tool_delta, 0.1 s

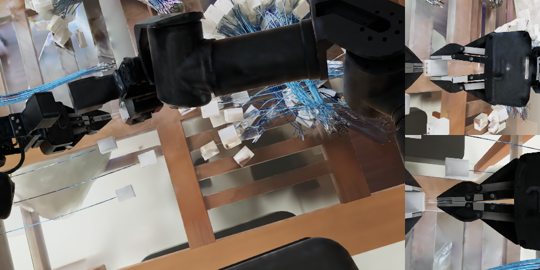R -140 888 205, -32 94 -12, -35 0 94, 24. L -193 883 186, 77 57 28, 35 0 -94, 1. Camera 909, 0 98 17, 100 0 0

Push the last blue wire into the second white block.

R500500500500500500512 L500500500500500500499
